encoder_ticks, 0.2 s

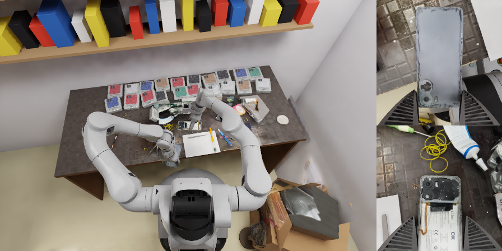R joints 16 -3 -119 -37 50 -24 59, 616 7 21, 1 26 -97, 100 -4 0, 80. L joints -39 41 140 -126 -158 15 50, 332 128 7, 0 -1 -100, -19 -98 1, 74. Camera -174 -2 1274, 53 1 -85, -1 -100 -2
2232,2015,691,1622,2618,1773,2715,80,1601,2514,3639,611,252,2214,2617,74

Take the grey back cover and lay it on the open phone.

2232,2015,691,1622,2618,1773,2715,79,1601,2514,3639,611,252,2213,2617,68
